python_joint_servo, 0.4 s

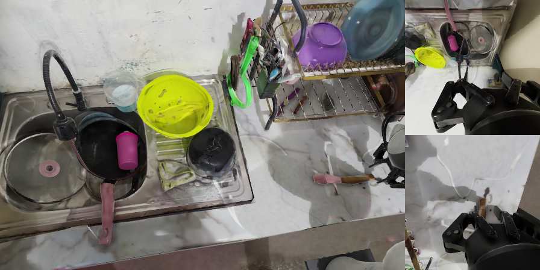R joints -34 -2 0 -166 3 164 -130, 277 -583 52, 0 0 -100, -100 -3 0, 48. L joints 1 -64 9 -161 2 127 5, 350 434 400, 49 -3 -87, 1 100 -3, 87. Camera 127 58 794, 43 -14 -89, -17 -98 7
right.servo_j([-0.601, -0.044, -0.006, -2.906, 0.045, 2.868, -2.276])
right.gripper.move(0.048)
left.servo_j([0.024, -1.111, 0.149, -2.813, 0.037, 2.217, 0.093])
left.gripper.move(0.087)

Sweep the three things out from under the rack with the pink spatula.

right.servo_j([-0.601, 0.071, -0.007, -2.890, 0.041, 2.973, -2.275])
